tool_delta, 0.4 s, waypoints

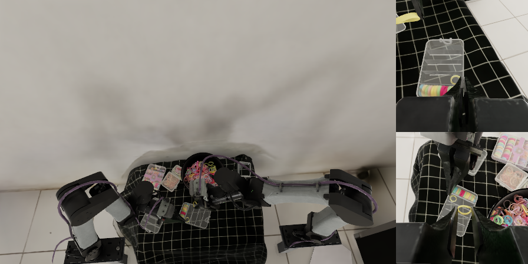R -20 876 253, -87 50 -6, -9 -2 100, 22. L -74 967 214, 93 24 -28, -29 -1 -96, 1. Camera 993, -1 84 54, 100 2 0

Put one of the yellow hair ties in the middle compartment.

R490470532498503501489 L500500500500500500499
